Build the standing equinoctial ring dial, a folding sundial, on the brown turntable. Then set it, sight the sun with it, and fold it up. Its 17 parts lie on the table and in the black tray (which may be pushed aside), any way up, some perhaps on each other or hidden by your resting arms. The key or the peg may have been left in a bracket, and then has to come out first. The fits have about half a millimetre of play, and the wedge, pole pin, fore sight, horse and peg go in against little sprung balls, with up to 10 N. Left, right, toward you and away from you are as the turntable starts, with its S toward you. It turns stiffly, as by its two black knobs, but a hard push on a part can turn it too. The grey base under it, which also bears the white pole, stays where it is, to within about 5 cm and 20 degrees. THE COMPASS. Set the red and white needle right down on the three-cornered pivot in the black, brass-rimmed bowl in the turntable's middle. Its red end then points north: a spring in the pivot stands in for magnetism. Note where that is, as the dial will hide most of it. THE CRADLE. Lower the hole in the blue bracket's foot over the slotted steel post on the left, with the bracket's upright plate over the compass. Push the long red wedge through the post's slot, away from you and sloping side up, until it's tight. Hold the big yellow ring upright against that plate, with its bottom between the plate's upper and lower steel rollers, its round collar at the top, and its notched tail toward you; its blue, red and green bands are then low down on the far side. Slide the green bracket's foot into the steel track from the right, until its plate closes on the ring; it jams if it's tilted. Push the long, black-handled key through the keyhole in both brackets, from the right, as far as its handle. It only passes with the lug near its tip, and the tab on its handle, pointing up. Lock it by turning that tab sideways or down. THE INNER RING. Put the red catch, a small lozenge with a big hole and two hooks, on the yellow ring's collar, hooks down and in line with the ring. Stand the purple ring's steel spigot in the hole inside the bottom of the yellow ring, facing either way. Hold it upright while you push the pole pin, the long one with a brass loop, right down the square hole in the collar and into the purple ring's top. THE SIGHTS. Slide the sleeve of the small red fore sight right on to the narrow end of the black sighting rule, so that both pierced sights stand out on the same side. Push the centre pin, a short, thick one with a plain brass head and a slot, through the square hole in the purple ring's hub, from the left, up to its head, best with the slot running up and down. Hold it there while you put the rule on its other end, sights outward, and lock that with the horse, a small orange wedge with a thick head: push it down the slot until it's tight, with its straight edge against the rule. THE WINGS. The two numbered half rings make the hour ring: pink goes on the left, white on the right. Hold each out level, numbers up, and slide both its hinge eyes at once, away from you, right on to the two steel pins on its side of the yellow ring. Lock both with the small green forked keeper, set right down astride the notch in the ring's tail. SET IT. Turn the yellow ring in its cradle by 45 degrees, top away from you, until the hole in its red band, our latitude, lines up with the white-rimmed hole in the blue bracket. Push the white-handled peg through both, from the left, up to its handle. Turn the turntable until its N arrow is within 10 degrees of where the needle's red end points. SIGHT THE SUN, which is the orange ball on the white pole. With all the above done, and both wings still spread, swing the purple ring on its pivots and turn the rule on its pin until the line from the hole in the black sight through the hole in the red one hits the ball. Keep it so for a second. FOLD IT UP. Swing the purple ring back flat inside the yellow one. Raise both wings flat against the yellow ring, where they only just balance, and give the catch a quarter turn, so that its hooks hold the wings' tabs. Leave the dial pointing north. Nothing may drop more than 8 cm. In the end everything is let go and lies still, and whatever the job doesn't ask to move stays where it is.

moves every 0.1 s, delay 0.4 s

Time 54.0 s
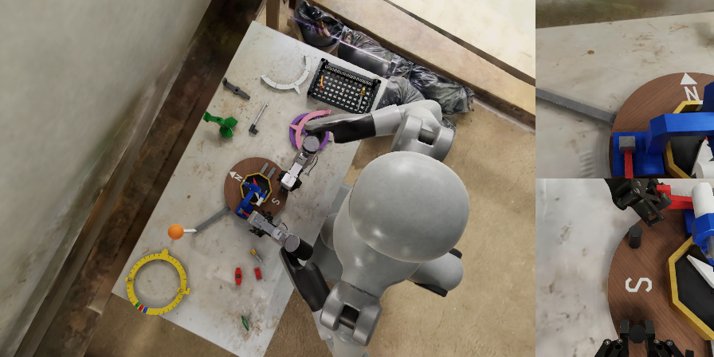C582 R517846283462571440416500554015e618781337 L488844258442572537554500584008e558780163

hold
L497500502
L495500503
L495500503
L496500502
L496500502
L496500502
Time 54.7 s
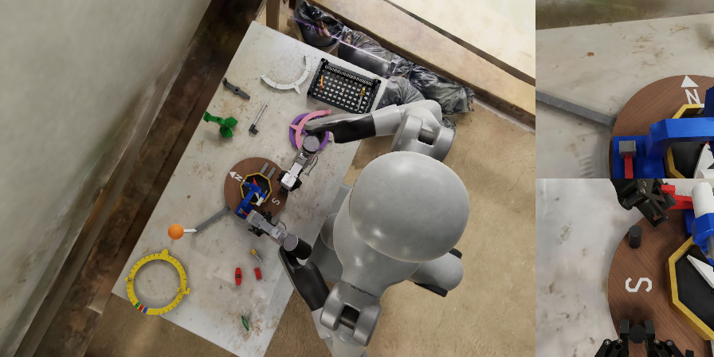C582 R517846283462571440416500554015e618781337 L487844258442572537554500584008e557781163

L496500502
L496500502
L496500503
L495500503
L497500502
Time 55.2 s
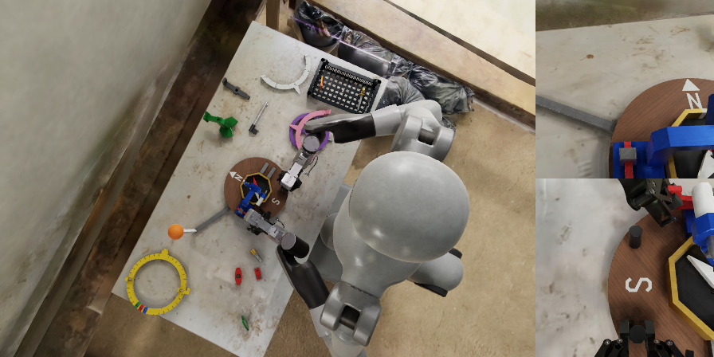C582 R517846283462571440416500554015e618781337 L486845259442573538554500584007e556782165

L497500502
L496500502
L496500502
L497500502
L498500501
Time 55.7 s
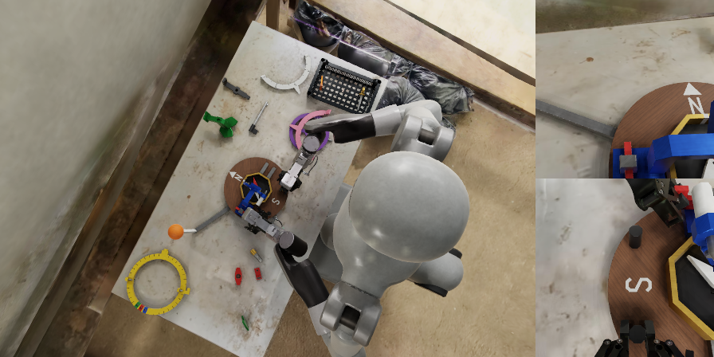C582 R517846283462571440416500554015e618781337 L484845260442572537554500584007e555783166

L498500501
hold
hold
hold
hold
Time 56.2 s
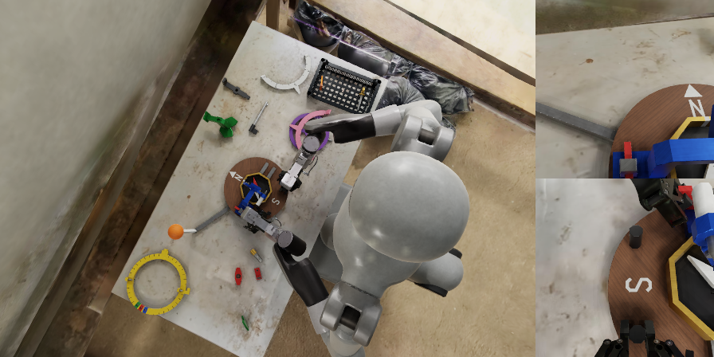C582 R517846283462571440416500554015e618781337 L483845261442573537554500584007e555783166

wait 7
R500500500500500500517 L498500501500500500514
R500500500500500500517 L498500501500500500508
R500500501500500500514 L499500500501499501505
hold
hold
hold
hold
R502495505 L505494498
R505489509 L509489495
